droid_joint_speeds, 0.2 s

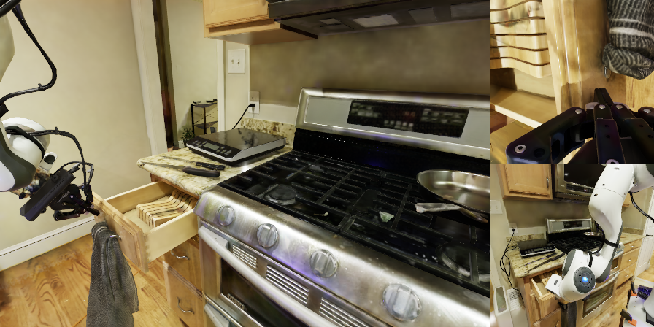R joints 20 22 18 -137 -94 140 56, 450 252 -80, 59 -26 -77, -70 33 -64, 0. Camera 33 -414 320, 87 35 -34, 38 -93 2

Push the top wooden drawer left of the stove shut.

[-0.03, 0.19, -0.14, 0.26, -0.26, -0.08, 0.02, 0.99]
